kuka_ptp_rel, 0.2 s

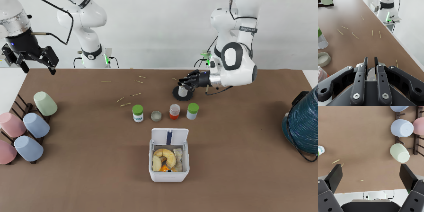R joints 3 -4 -4 -94 0 91 6, 541 -407 372, 1 0 -100, -9 -100 0, 88. L joints -11 -2 -7 -144 -65 110 136, 336 108 107, -33 -78 -53, -93 36 6, 18. Camera 1058 -30 889, -59 3 -81, 1 100 2

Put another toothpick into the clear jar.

L: PTP_REL {A1 -4.09, A2 -1.39, A3 -7.54, A4 1.70, A5 2.94, A6 12.97, A7 -18.61}
